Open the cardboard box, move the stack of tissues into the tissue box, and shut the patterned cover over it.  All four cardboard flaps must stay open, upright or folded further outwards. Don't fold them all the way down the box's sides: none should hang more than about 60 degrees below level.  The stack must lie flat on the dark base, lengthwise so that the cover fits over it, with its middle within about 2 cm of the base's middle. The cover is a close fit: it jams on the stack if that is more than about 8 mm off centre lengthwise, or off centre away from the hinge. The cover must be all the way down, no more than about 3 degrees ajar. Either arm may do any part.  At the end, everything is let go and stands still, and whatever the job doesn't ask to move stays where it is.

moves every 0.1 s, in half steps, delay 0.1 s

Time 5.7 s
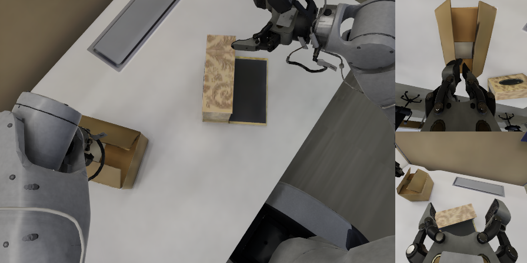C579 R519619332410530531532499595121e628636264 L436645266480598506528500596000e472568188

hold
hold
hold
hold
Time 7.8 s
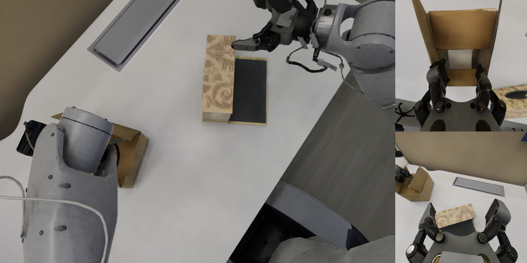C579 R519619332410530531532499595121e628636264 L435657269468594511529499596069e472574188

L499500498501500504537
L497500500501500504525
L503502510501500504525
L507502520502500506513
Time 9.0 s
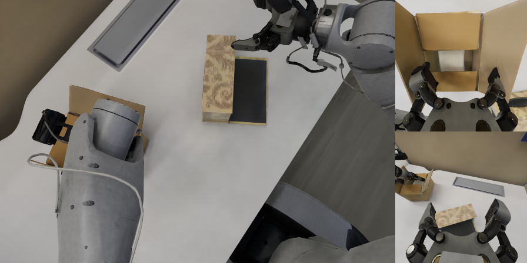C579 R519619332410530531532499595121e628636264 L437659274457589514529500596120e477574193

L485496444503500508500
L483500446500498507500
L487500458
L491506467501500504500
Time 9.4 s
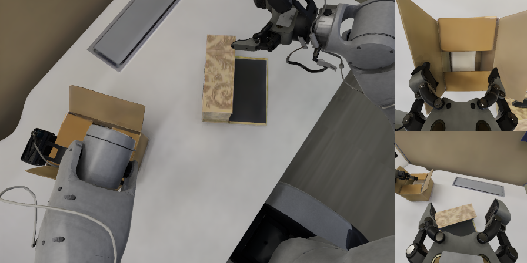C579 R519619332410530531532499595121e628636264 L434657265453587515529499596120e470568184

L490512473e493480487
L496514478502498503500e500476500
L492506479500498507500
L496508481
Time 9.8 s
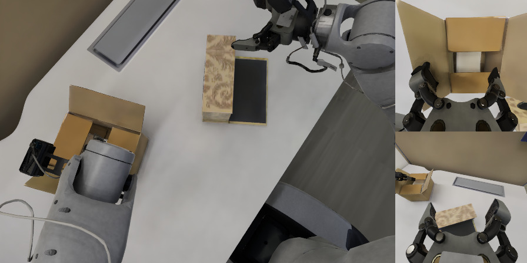C579 R519619332410530531532499595121e628636264 L432659261451586516529499596120e468565182

L493510480
L493510480500498503500e505478506
L493510480e508474511
L492502486497500507500
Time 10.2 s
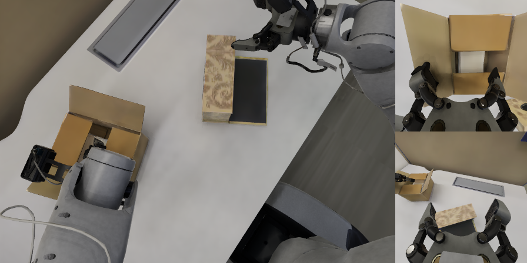C579 R519619332410530531532499595121e628636264 L432661258451586516530499596120e468564182

L494500492
L501502494
L500502493
L499502491
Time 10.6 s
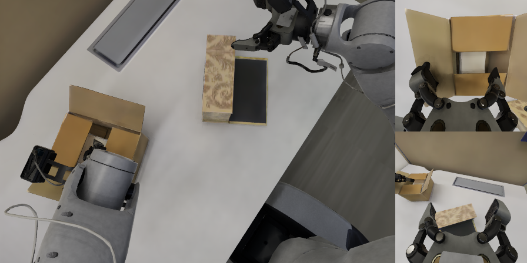C579 R519619332410530531532499595121e628636264 L431661258450585517530499595120e469562182

L497502492
L498500497
L499500498
hold
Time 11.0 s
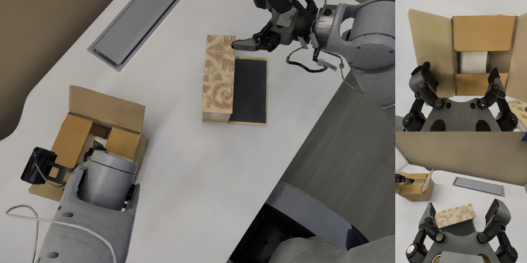C579 R519619332410530531532499595121e628636264 L431661257449585516529500596120e469562183

hold
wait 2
L498492511489508508500
L497486524476518515500
L497480537474522519500
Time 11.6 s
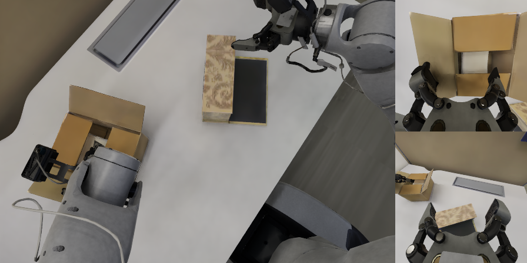C579 R519619332410530531532499595121e628636264 L432660259446583512535509593120e473561188

L491478536474522521500e567484573
L486488532474520521500e569498569
L479492530475520523500
L464520521481518518500
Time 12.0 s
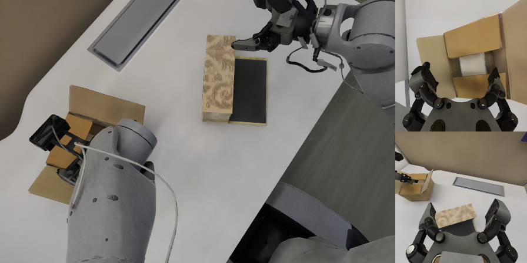C579 R519619332410530531532499595121e628636264 L430658265437577506544529585120e483562199

L457546516486516515500
L453542507491506509500
L457530509
L466490507
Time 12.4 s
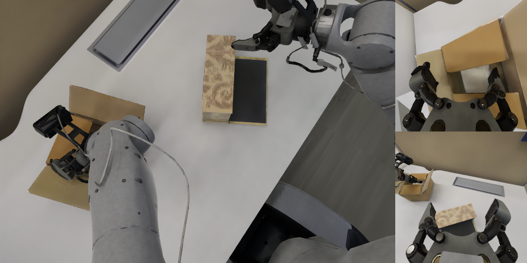C579 R519619332410530531532499595121e628636264 L421664269431572505548540578120e489572204

L478462504
L475444506503502505500
L468440503506504508500e473460483
L453454499510506510500e462472471
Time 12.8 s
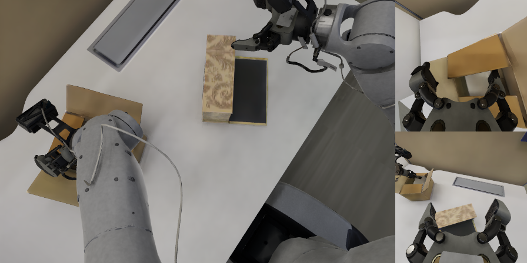C579 R519619332410530531532499595121e628636264 L416655270429570507548541577120e487571203

L440466502517506510500
L456484497512504506500
L457500494517504503500
L443506499526506501500
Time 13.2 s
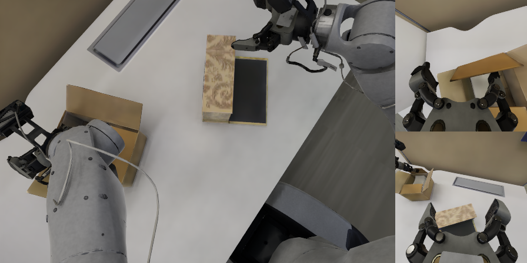C579 R519619332410530531532499595121e628636264 L407651270425564517549537579120e482568198

L449510487519500499500
L453520489520500498500
L447526498529504496500
L438540485533500494500
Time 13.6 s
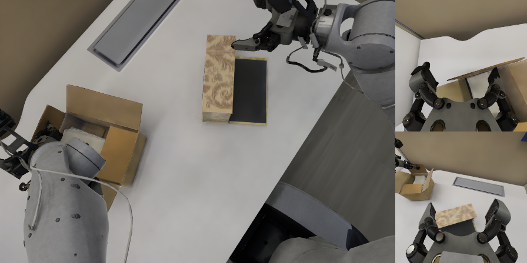C579 R519619332410530531532499595121e628636264 L397652271426560531553523582120e476572193

L443544486531498492500
L502514489521510485500
L551476488513524481500
L569444497512532479500e446402421
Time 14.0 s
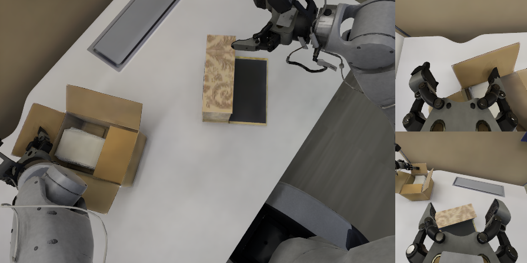C579 R519619332410530531532499595121e628636264 L394658268434560546559503581120e471577185

L570444499510532480500e460424423
L574460501509532479500
L572468500509530481500
L542480497506518488500
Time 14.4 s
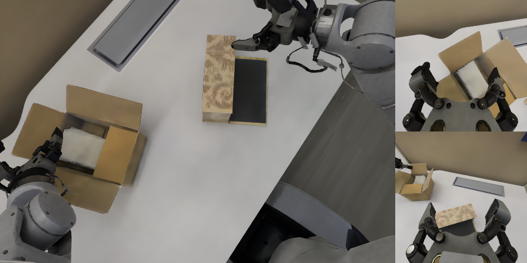C579 R519619332410530531532499595121e628636264 L408648269456563563576488564120e464562172

L535492497501520484500
L546496502498528480500
L546496502499530478500
L543498501499528478500
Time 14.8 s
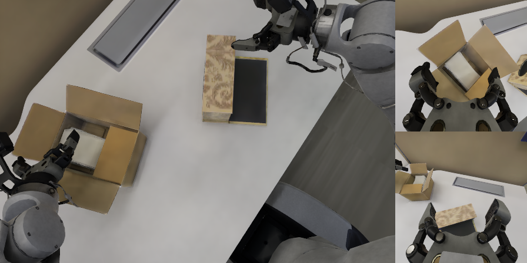C579 R519619332410530531532499595121e628636264 L419647269477567570584477549120e463559168

L543504501498528477500
L550508504498530477500e496534498
L549508507501530477500e498542504
L552508507501530474500
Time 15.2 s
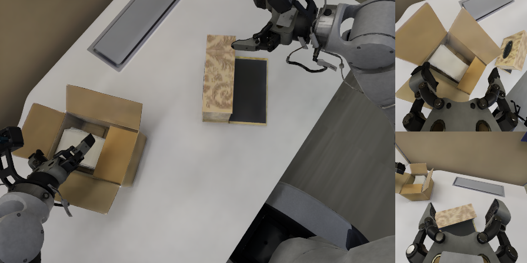C579 R519619332410530531532499595121e628636264 L430647270505570572588463529120e462562168

L524506503500514486500
L523506505500514490500
L532506504500520486500
L531508505500518486500
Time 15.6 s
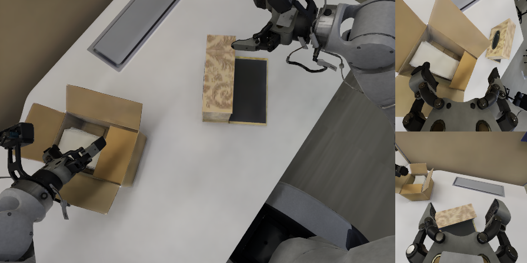C579 R519619332410530531532499595121e628636264 L437648270525568569586452516120e463569171

L515506504500508493500
L512504503500506493500
L517502503500510493500
L517504503500510493500
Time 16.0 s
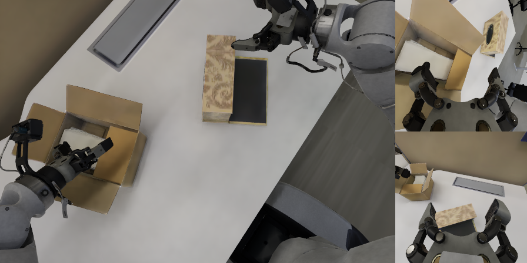C579 R519619332410530531532499595121e628636264 L441649271535566566584447509120e465574175

L514504502500508493500
L514504502500508493500
L514504502501508494500
L512504503501506494500e513532511
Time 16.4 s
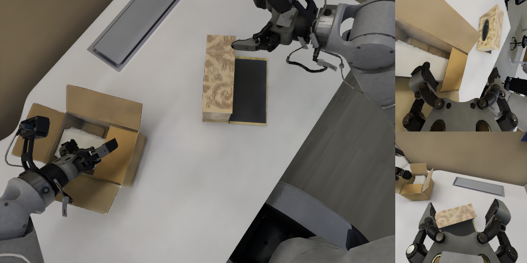C579 R519619332410530531532499595121e628636264 L444649271543565563582443504120e467579178

L506502501
hold
hold
hold
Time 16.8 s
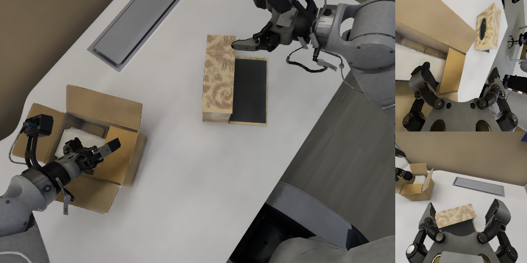C579 R519619332410530531532499595121e628636264 L446650272545563563581441502120e469583180

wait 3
L507522503
L512544506
L523550508
L526544506
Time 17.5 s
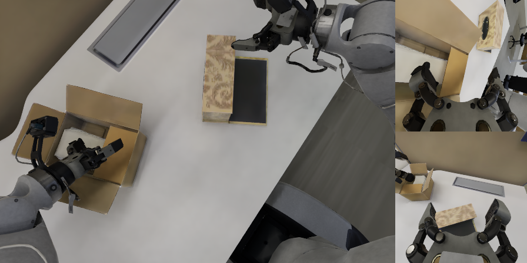C579 R519619332410530531532499595121e628636264 L447656272545563563581441502120e470586181

L530526501
L535516497
L527482493
L520456493e470462458
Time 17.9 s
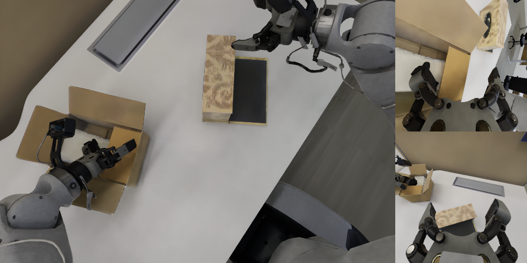C579 R519619332410530531532499595121e628636264 L453660273545563563580441502120e468584178

L522442496500496503500e465448444
L531434502500490503500
L553448494495484506500
L564464486493476510500
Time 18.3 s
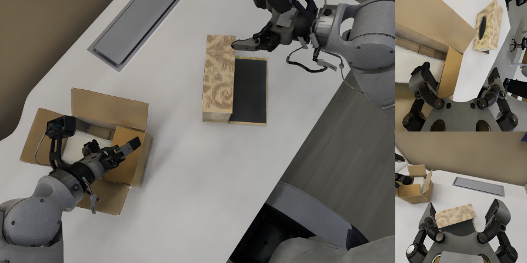C579 R519619332410530531532499595121e628636264 L457650272538566564582443510120e462574168

L568486481489474513500
L563500482488474511500
L557512484488474511500e496490481
L551520485488472511500e499504491
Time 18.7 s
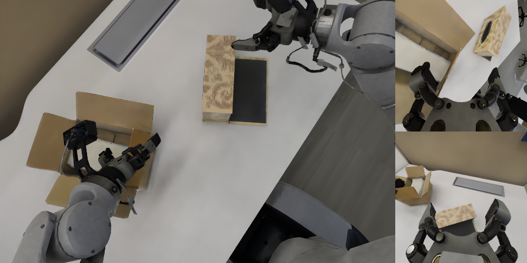C579 R519619332410530531532499595121e628636264 L467649269517575564582453533120e460564160

L549526489491472511500
L545534487490472510500
L513512488490472510500
L479484491490472510500
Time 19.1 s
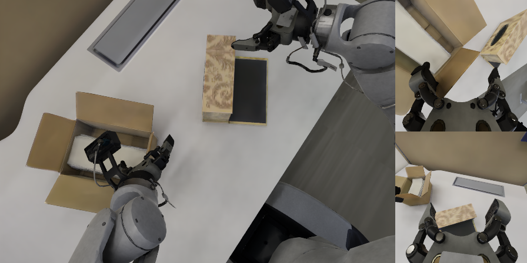C579 R519619332410530531532499595121e628636264 L473654266496581559576464555120e460566161

L457468494489470513500
L455468495491470514500
L457480499492470513500
L454490501491470511500
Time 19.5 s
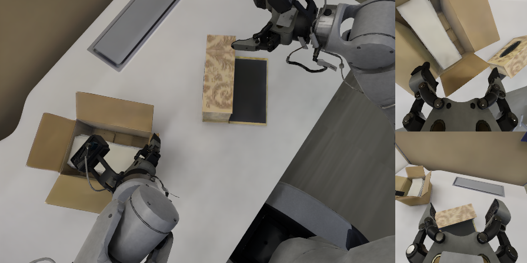C579 R519619332410530531532499595121e628636264 L463649264473584547562478575120e461565165

L445508505489470513495
L439522512489470513495e520506555
L464520508495482506500e517490544
L461522508494484509494
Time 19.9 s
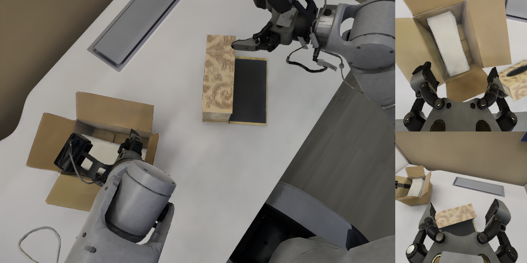C579 R519619332410530531532499595121e628636264 L454652265460585535548487587117e464568173

L450526509493480510495
L458532510491480509500
L477520506494490505500e520494538
L479516505496492505495
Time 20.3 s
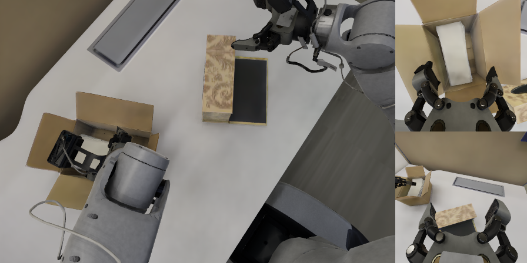C579 R519619332410530531532499595121e628636264 L446657267452584526538493592112e467569180

L474512504496490505495
L475516503496490505500e521496532
L482516503497492502500e522488534
L481506504496494505500
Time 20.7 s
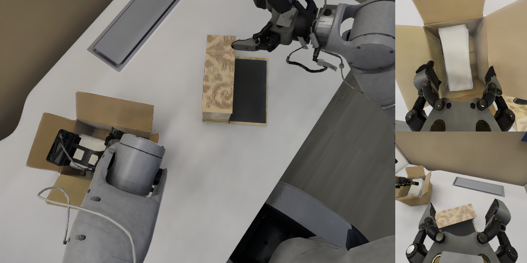C579 R519619332410530531532499595121e628636264 L442660268449583521532496595108e470569185

L482504503496494505500
L487508502498496504500
L490512500497496502500e521488526
L488510501497494502500e525484531
